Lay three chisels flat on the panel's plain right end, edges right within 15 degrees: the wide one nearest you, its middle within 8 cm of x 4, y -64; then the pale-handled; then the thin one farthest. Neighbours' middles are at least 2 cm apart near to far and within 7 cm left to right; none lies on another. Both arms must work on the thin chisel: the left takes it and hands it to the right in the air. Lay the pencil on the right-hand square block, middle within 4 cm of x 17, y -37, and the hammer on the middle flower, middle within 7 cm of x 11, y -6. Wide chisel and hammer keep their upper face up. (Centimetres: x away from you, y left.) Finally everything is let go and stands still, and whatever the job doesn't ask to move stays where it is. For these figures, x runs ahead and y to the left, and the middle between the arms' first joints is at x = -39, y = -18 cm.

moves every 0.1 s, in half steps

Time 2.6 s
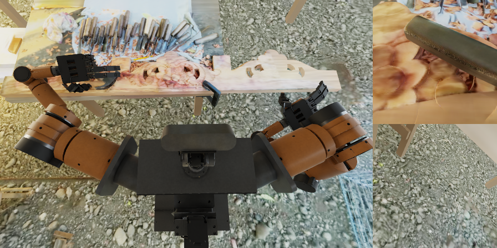C572 R645754369500561579400500501150e648748278 L378745392501595530572479566151e347739329

L497500509498496500460
L494500515494492501460
L489500532488482502463e474492488
L483500547484474503463e466488487
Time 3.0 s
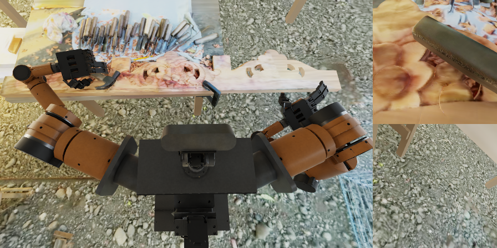C572 R645754369500561579400500501150e648748278 L376744398498597523565484575075e345738329

L481508546483474505500
L482510550482474503500
L487508534488482502500
L493504519494490501500e480492489
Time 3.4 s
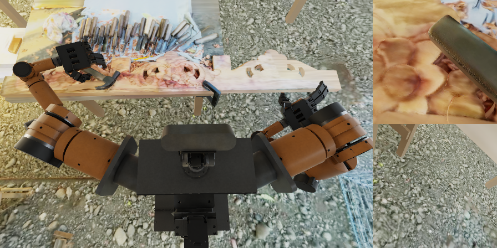C572 R645754369500561579400500501150e648748278 L373746406493599512552494585075e343737329

L497502509e480494487
L498504500
hold
hold
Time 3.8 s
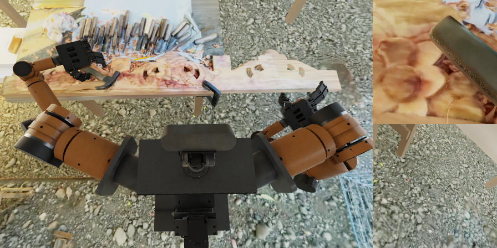C572 R645754369500561579400500501150e648748278 L372746407493599510551495586075e341736328

hold
L500512498
L498524498
L498536498
L498544498e493506479
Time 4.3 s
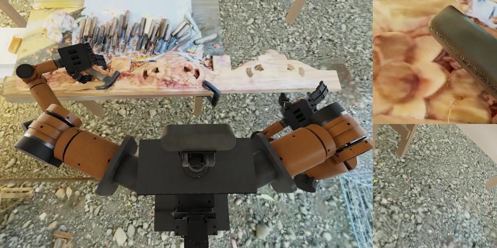C572 R645754369500561579400500501150e648748278 L372752407493599511551494586075e341737326

L500536498e489502480
L499526496
L500514498500500500482
L500506500500500500482
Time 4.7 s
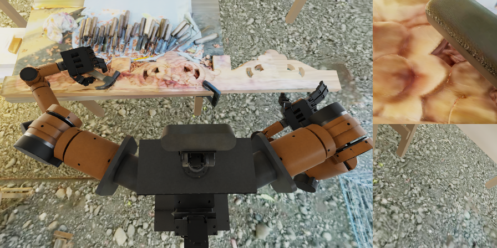C572 R645754369500561579400500501150e648748278 L372757406493599511551494586056e340738324

L500502500500500500475
L500500500500500500475
hold
Le487494496
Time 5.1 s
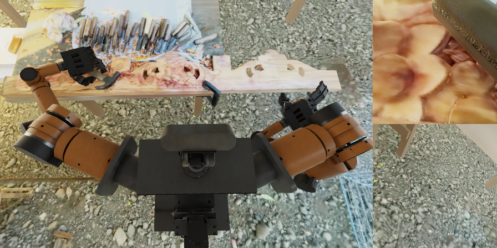C572 R645754369500561579400500501150e648748278 L372757407493599511551494586033e340738324

L500490500e485492496
L500484498
L502472514
L506464527
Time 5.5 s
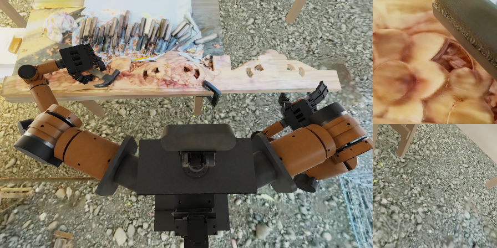C572 R645754369500561579400500501150e648748278 L372753408492599510551495586033e339736325

L508460537
L511458545
L510468535
L505480521
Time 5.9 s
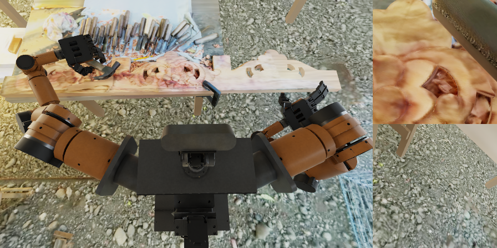C572 R645754369500561579400500501150e648748278 L374746415492599511551495586033e338731332

L502492510
hold
hold
hold
L512496502500498500500
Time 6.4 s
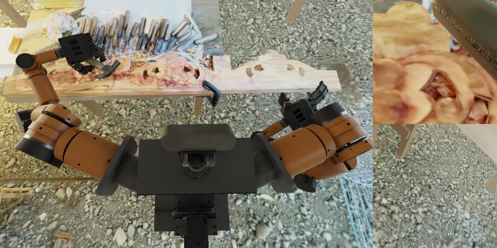C572 R645754369500561579400500501150e648748278 L374745416492599511551495586033e338730334

L527494506500496502500
L556492511500492502500
L581486515502488502500
L604482516503486504500
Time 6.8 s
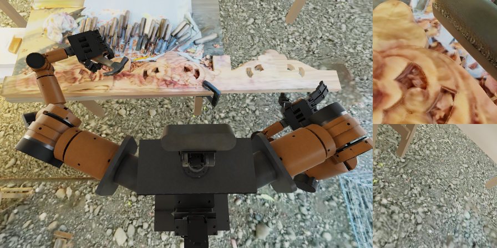C572 R645754369500561579400500501150e648748278 L389742419490599510543495590033e344735332

L620482515503484504500
L625486507504488501500
L625492494502492502500
L625498482
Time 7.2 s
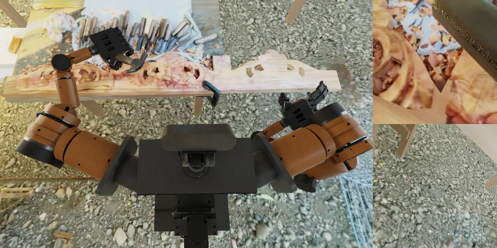C572 R645754369500561579400500501150e648748278 L416740420487599510535495594033e356740332

L623500474
L625502470
L625502468e583518497
L625502468e590516494
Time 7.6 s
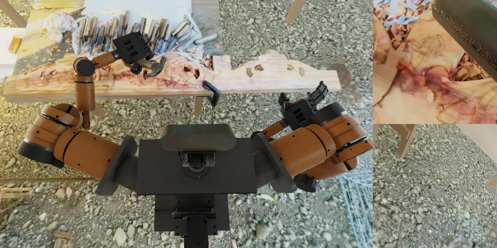C572 R645754369500561579400500501150e648748278 L443741414487599510535495594033e372744332

L628500467
L625500468
L626502466
L608512469
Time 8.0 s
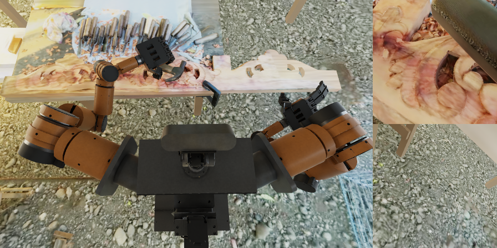C572 R645754369500561579400500501150e648748278 L470742407487599511535495594033e389745328

L589522474
L546542487
L511558494
L501550496
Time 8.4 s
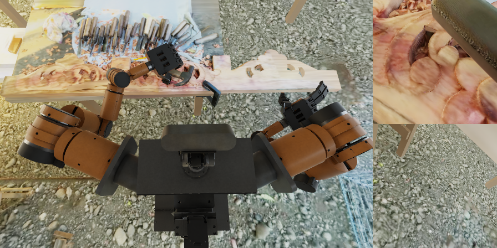C572 R645754369500561579400500501150e648748278 L478751405487599511535494593033e394747323

L501536496
L500528498
L500524498
L502512498
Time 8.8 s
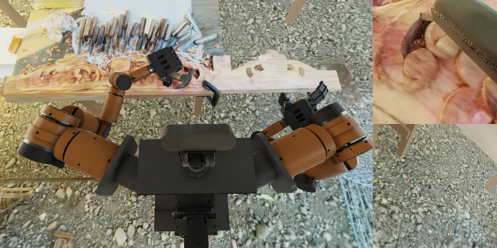C572 R645754369500561579400500501150e648748278 L478757405487599511535494593033e392748321

L501504496
hold
hold
hold
L500500500500498500532
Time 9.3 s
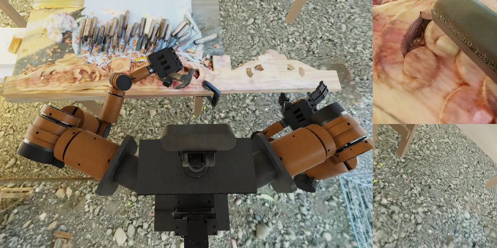C572 R645754369500561579400500501150e648748278 L478757405487599511535494594043e392748320

L500498500500498500532
L500490498500500500510
L500482498
L501468504
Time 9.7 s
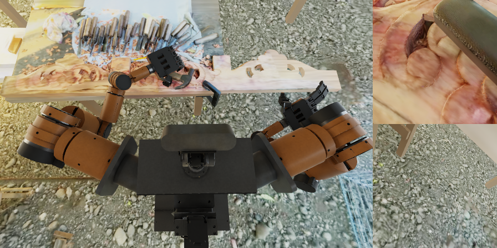C572 R645754369500561579400500501150e648748278 L478754405487599510535495594065e393748321

L501458506
L504450512
L505446519
L505458517
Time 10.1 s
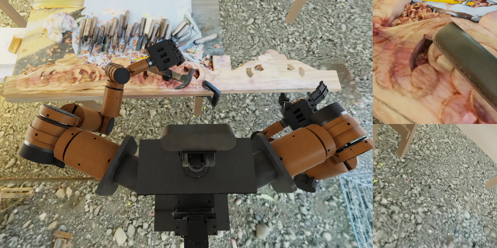C572 R645754369500561579400500501150e648748278 L479744407487599510535495594065e397745327

L504472512
L482486529519502515481
L463496550539504530481
L445484576560504549500
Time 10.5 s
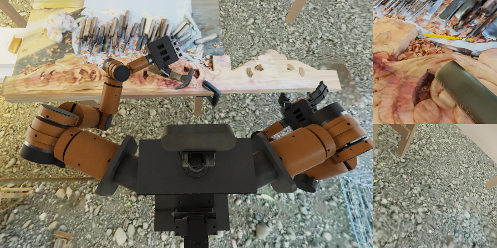C572 R645754369500561579400500501150e648748278 L473741417470590533539480590046e393742332

L430468596579506566500
L435446589582508570500
L440434578578508573500
L452420564576508573500
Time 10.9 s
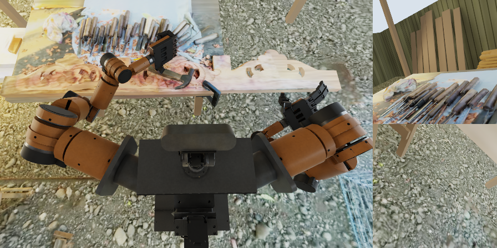C572 R645754369500561579400500501150e648748278 L459728436439526575563458565046e379736342

L462410555575508575500
L480406538573508577500
L494402523573508577500
L507408509571508578500
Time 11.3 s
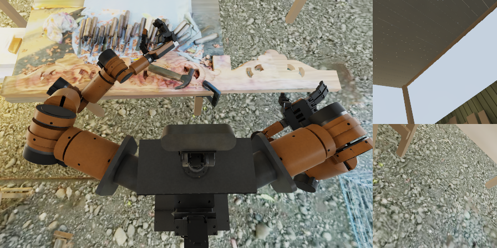C572 R645754369500561579400500501150e648748278 L456707444455444570589476539046e369726350

L522414497569506580500
L536428486566506583500
L545442477564506585500
L552462471564506585500
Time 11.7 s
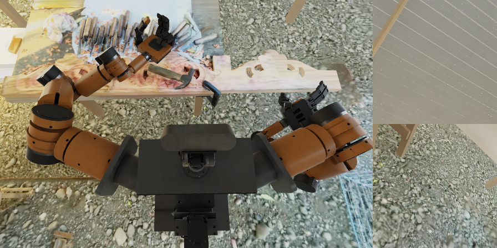C572 R645754369500561579400500501150e648748278 L463693441504406534593515532046e364716356

L556478469562506585500
L557500467558506586500
L556518469559504588500
L547538476557504590500
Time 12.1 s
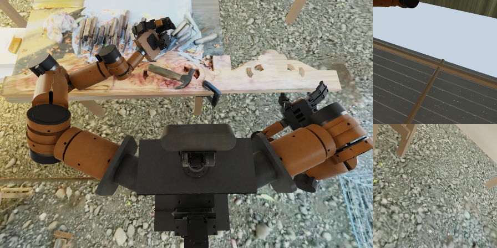C572 R645754369500561579400500501150e648748278 L477695433574435485563560550046e361703361

L540554482553504591500
L525568490551502591500
L514576498551500591500e507472509
L494582511549500593500e507480507
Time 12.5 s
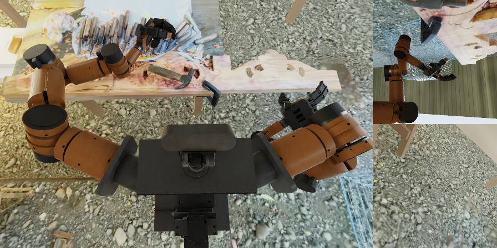C572 R645754369500561579400500501150e648748278 L481713432595513473513563576046e361693365

L479586520545498592500
L458580529543496594500
L442576531542496597500
L423562539540494597500e515494504
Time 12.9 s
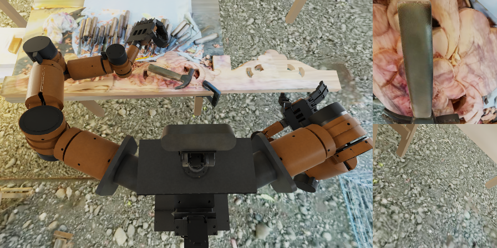C572 R645754369500561579400500501150e648748278 L469732440555583493472526592046e365686367

L412552542536492598500e516510501
L426534532526494573500
L447514521516496552500
L473504510508498527500
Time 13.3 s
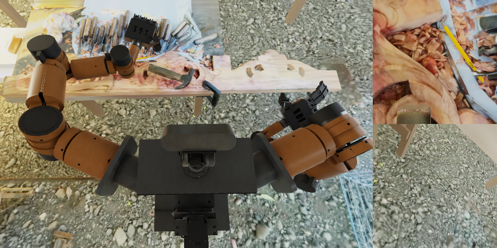C572 R645754369500561579400500501150e648748278 L453738446505599511463492593046e368685367

Le497518496
L504500499e495520497
L504502497
L504498497
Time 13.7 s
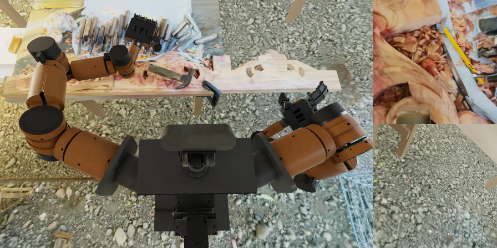C572 R645754369500561579400500501150e648748278 L453738447504599511463491593046e367687367

hold
hold
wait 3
L493506507500496500495
L486512514500494500495
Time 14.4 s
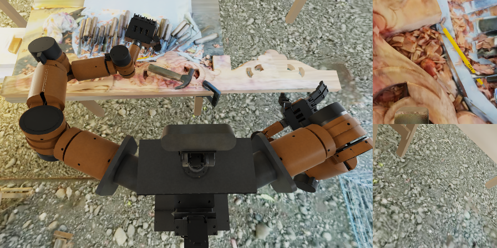C572 R645754369500561579400500501150e648748278 L452739447504599511462491592041e368689367

L472526529500488500500
L458538543500482502500e504556489
L455542548498482502500e506562487
L453546546496482499500
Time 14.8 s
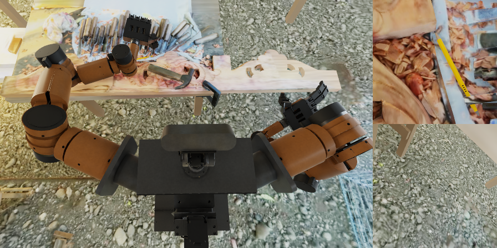C572 R645754369500561579400500501150e648748278 L443747457502599511451491586041e370697365

L467530532498488500500
L482516517500492502500
L493506507e505520493
Le499516494
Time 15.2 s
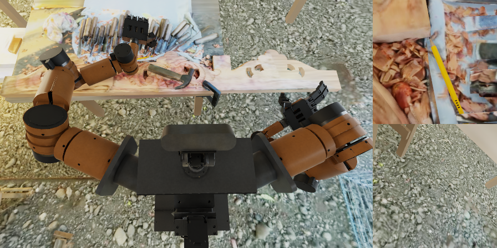C572 R645754369500561579400500501150e648748278 L440750461500599512446491584041e372700365

hold
hold
hold
hold
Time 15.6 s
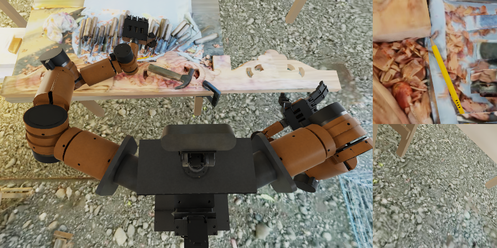C572 R645754369500561579400500501150e648748278 L440750460501599511446491584041e371701364

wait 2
L495504497498494500500
L493508493494490503500
L487514484489478508500
L480520479485464510500
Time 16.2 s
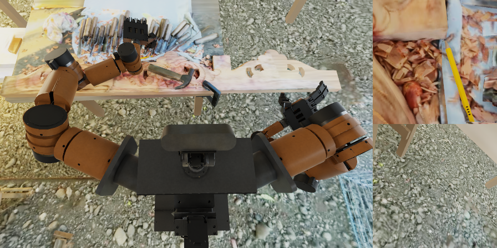C572 R645754369500561579400500501150e648748278 L436753458495600505435493575041e379702364

L479526471480454513500e600524490
L474532464476448516500e626518480
L484534464479454509500
L489528471483464509500
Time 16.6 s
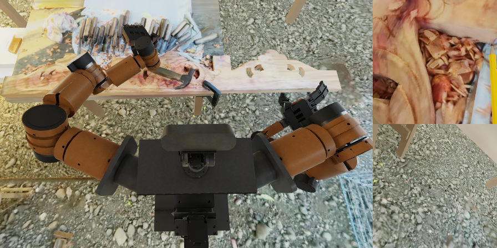C572 R645754369500561579400500501150e648748278 L430759452486598487414495551041e401703362

L494532485491482506500
L507532495
L500528498e518520485
L502520498e514520486
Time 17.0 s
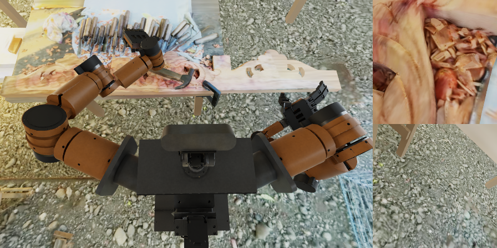C572 R645754369500561579400500501150e648748278 L429765450485597482411494544041e411704358

L498516500504494497500
L493508505507492495500
L501506516517496491494
L504506526526496488494
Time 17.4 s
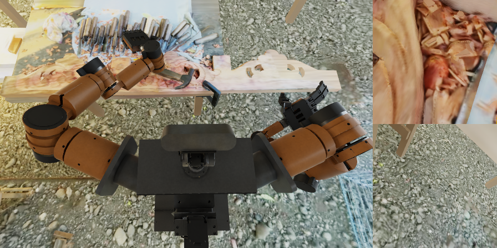C572 R645754369500561579400500501150e648748278 L429767453492599493408495540034e414706356

L502508512518494489492
L500508498511492490492e508522487
L497506496506490485491e495520495
L495510497499488478492
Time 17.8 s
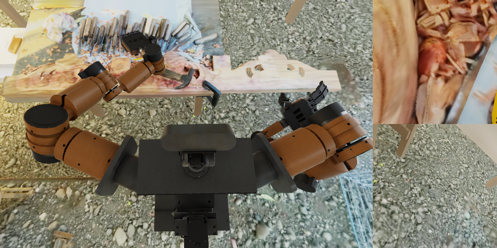C572 R645754369500561579400500501150e648748278 L429768454503600500406503533018e414709355

L494502499495484470492
L491498497494482464493
L490486500497488480494
L490476502500494498491
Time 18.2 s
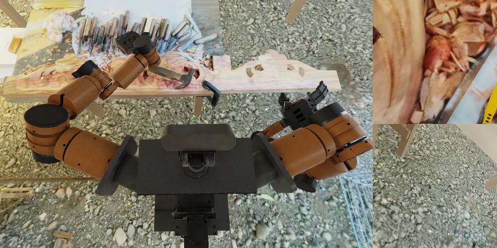C572 R645754369500561579400500501150e648748278 L427767453521598498405521523000e408709357

L498474498
L499476496
L499462494
L498448488e479508505
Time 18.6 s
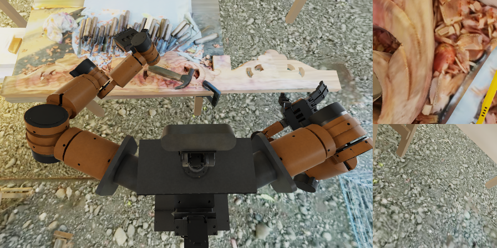C572 R645754369500561579400500501150e648748278 L427759452520598498405520522000e406708359

L499458492e486508502
L499476496
L500488498
hold
